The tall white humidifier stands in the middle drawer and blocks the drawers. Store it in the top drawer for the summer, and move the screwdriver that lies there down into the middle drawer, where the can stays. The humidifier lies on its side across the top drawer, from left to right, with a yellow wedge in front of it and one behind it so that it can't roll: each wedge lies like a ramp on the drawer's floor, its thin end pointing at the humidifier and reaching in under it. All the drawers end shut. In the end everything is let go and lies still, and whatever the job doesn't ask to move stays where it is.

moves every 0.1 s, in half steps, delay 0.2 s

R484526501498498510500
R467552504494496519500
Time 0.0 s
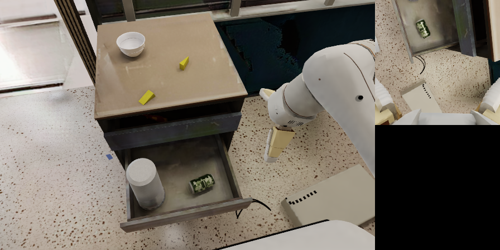C555 R546627335479594526496526404172e576591229

R477548502493496513500
R477548502495496513500
R467558502494496519500
R467568500492498521500
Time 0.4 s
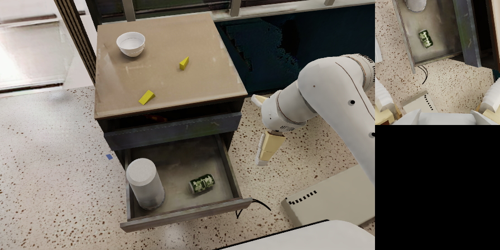C555 R540635336467591524496524403172e577592229

R482544501495498513500
R482542499496498511500
R469554500495498517500
R465568499494496521500
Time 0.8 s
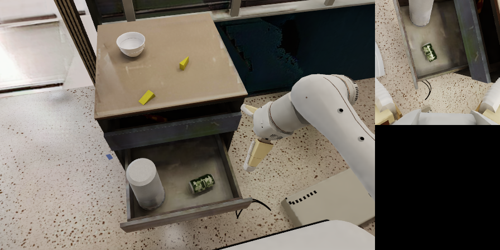C555 R534645336456587520495520402172e578592230

R482544501495498513500
R484544499494498511500
R469554500495498517500
R464568499494498521500
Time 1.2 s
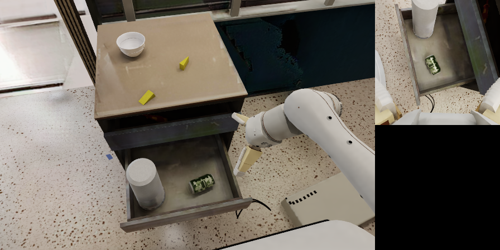C555 R529655336445582517495517402172e579594232

R480542498495498513500
R482544499496498511500
R467554500497498518500
R464568497494498521500
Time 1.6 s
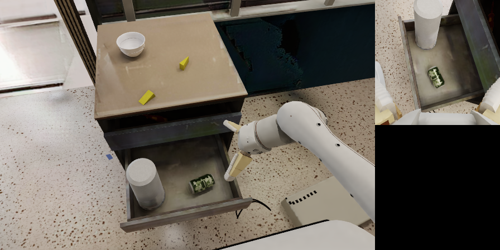C555 R523664337436575514495515401172e581596236

R480542498495498513500
R480542498493498513500
R465552499495498517500
R460566496494498521500
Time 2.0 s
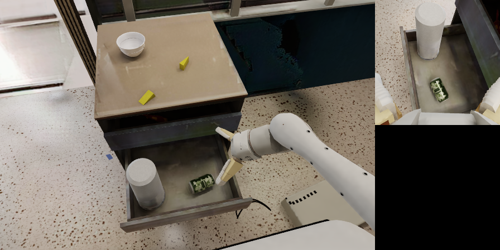C555 R517674337427567511495512401172e584600242

R476540497495498513500
R478540498495498513500
R464550499497498518500
R458564496494498521500
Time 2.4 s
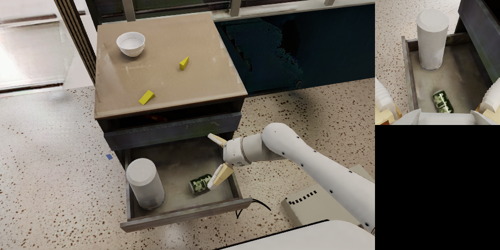C555 R511683337419558509495509401172e588606249

R474540497495498513500
R474538497495500513500
R459546500496500520500
R452558497494498521500
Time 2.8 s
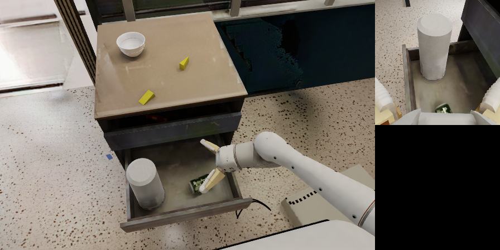C555 R504692337413549507495507400172e592614256

R470538496495498513500
R468534496495498513500
R453540499496500520500
R447546498496498522500
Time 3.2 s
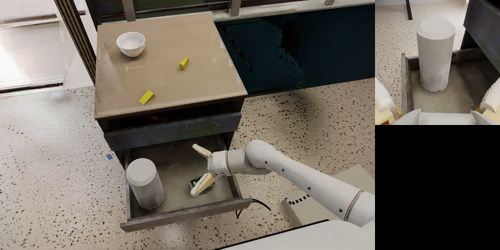C555 R497700337408540505496504400172e596623263

R468532496495498515500
R472520499496500509500
R469514502498502508500
R467514500498500508500
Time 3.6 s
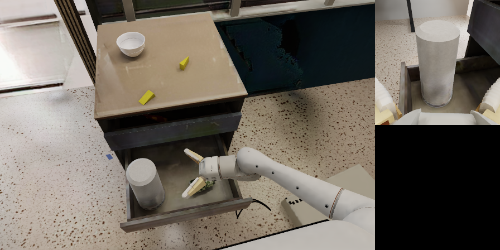C555 R488707337404529504496502400172e599635272

R472512497498498508500
R476510497499498506500
R482508501
R484504501499500504500
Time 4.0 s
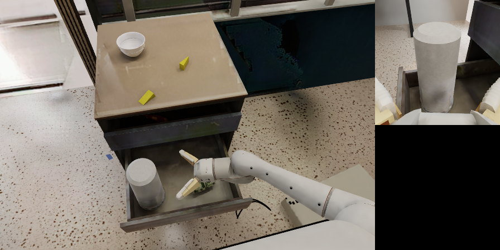C555 R483710337403525504497501400172e600640275

R486504499
R488504500
R488504500499500504500
R486504499
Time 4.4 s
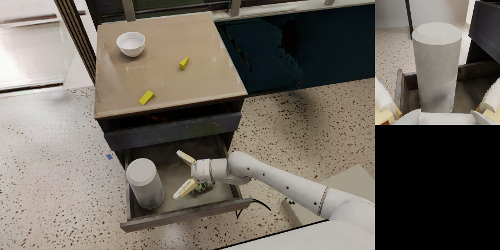C555 R481711337403523504496501400172e600642277

R490502500
R494500501
hold
hold
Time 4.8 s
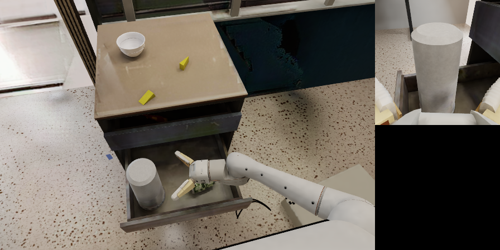C555 R479712337403522504496500400172e600644278

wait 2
R473504501
R449510500
R431512497
R429514497
R434514495
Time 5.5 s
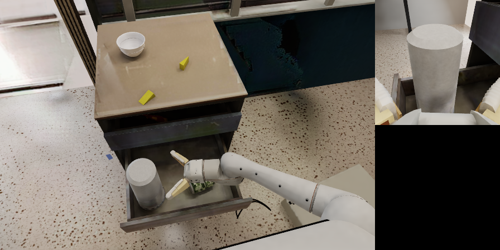C555 R473713338403522505495501400172e598646282

R460510494
R469508494
R468508498
R466508496
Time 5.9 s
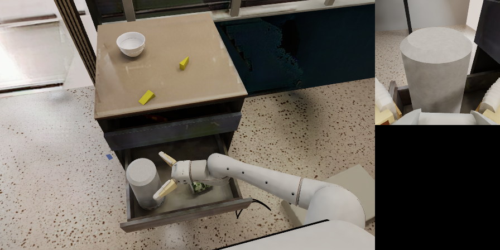C555 R462715338402522504496500400172e593649289

R474508497
R480506498
R484502499
R486502499
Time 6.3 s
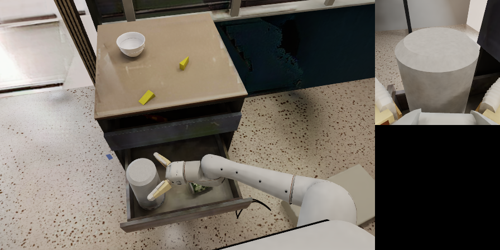C555 R456717338402522504496500400172e590651292

R488502500
R488502500
R488502500
R490502500
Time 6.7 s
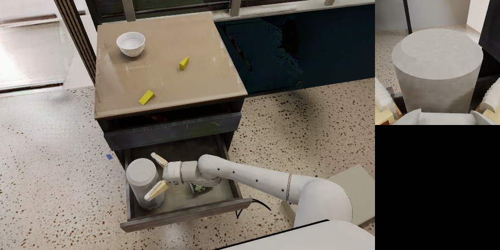C555 R454717338402522504496500400172e589652294

R492502498
R496502499
hold
hold
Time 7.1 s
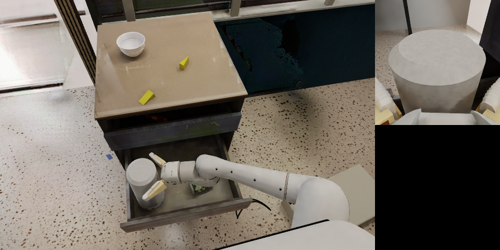C555 R452717338402522504496500400172e588652295

hold
R500500500500500500460
R500500500500500500460
R500500500500500500460
R500500500500500500460
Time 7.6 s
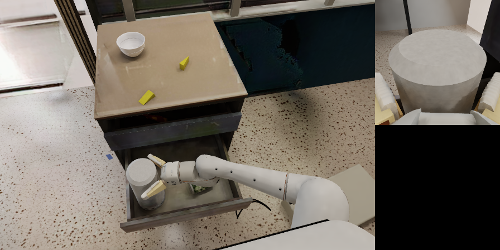C555 R452717338402522504496500400140e588652295

R500500500500500500460
R500500500500500500460
R500500500500500500460
R500500500500500500460
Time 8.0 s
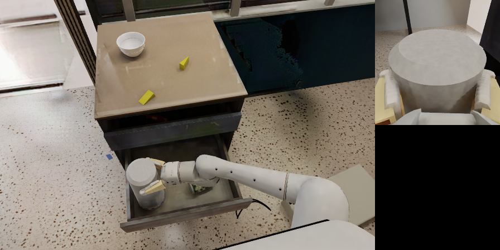C555 R452717338402522504496500400125e588652295

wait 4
R480488500
R457476502
R464442499
R482410497
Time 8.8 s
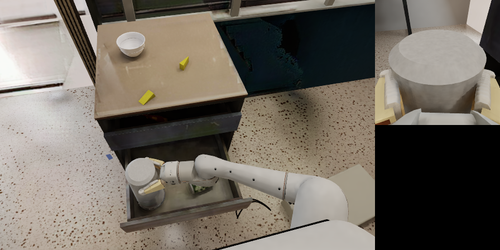C555 R449716338403522504496500400125e587650295

R530398494502496502460
R565402488502494502460
R591414491502500500460
R599418493
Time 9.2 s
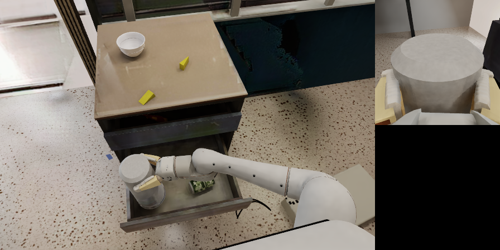C555 R453701335402522500500499400121e587640288

R598418488
R594418486
R595418484
R595418484500506498490
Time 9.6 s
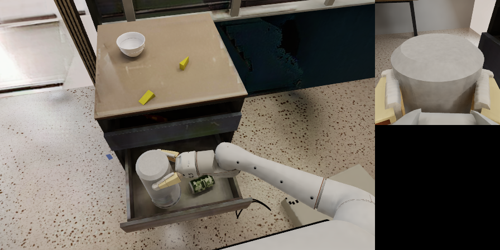C555 R472687332402522500500500400121e594628270

R594416486500508498490
R592412485502508500490
R591412483502510500490
R591412481502512500490
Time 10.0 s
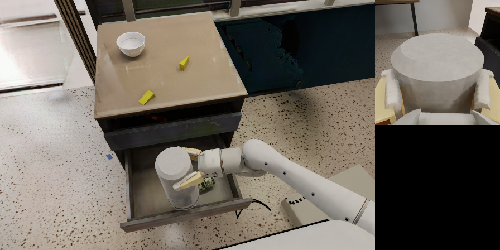C555 R488674327403524502498499400121e597619252

R589410481502512500490
R589410482502514500490
R589408484502516502490
R587406482502516502490
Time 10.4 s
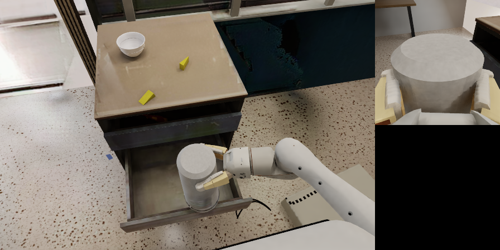C555 R509657322403524509491499400121e596610230

R584404486502518500490
R584402488502520500490
R583398494504522501490
R580398497504524501490
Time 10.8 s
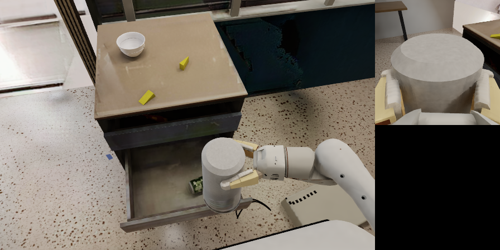C555 R526641318405524519480499402121e592604215

R575394510504526501490
R570392519502528502490
R557392542504530503490
R546394558504530501490
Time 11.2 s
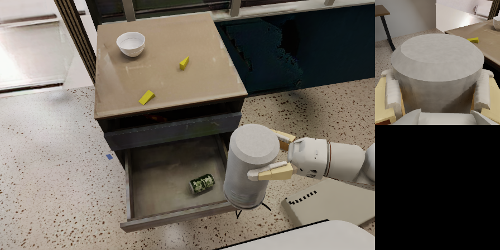C555 R542623320410525535463499407121e586600205

R526406578504528501490
R511416592506526501490
R496436583504520501490
R487450569504514501490
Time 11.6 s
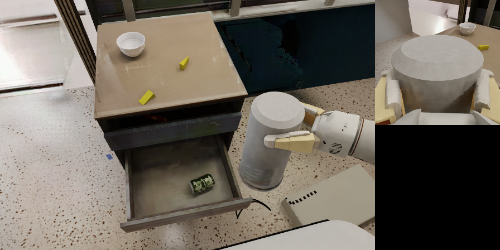C555 R550609333419525553446499416121e585598206

R486458564504510501490
R489462545504506503490
R489468545504506503490
R487470559504510503490
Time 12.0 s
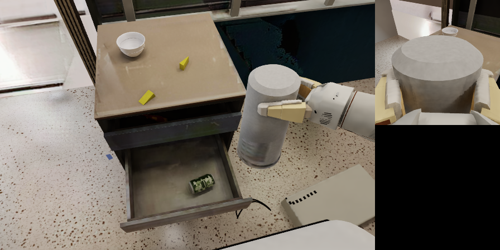C555 R548601349424524561437500422121e585598216

R484466570504510503490
R485470546504506503490
R485472546504506501490
R485472558502508500490
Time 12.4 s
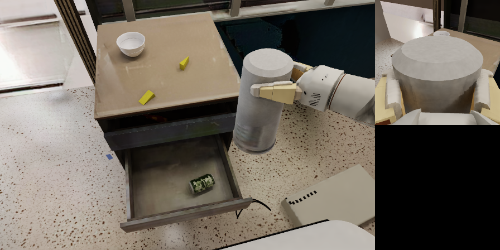C555 R546599361428524565433500426120e586598224

R481470570504508503490
R481474547504504503490
R483476546504504503490
R485472558504506503490
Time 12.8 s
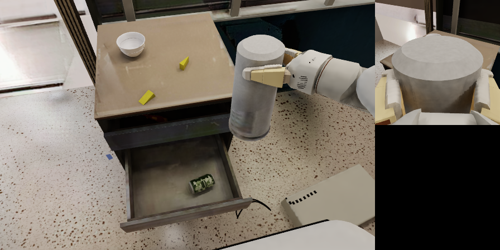C555 R543598372431525568430500429120e585599234

R479472569506506503490
R481476547504504503490
R483476546504504503490
R483474558504506501490
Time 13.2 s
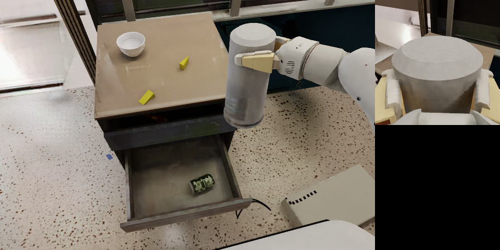C555 R540597384434524571427500432120e584600244

R477474569504506503490
R479476545
R481476545506502503490
R485476558506506501490
